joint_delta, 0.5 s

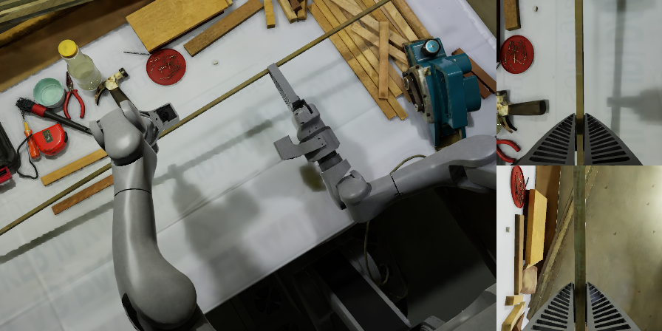R joints -26 -28 -96 -96 5 -73 -63, 656 -70 153, 99 1 17, -17 10 98, 15. L joints -33 40 120 -68 -30 21 -60, 664 267 119, 18 -9 -98, -98 -2 -18, 10. Camera 221 261 1381, 21 -13 -97, -51 -86 0

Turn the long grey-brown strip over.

R500500500499500499499530 L501498500500499500499490
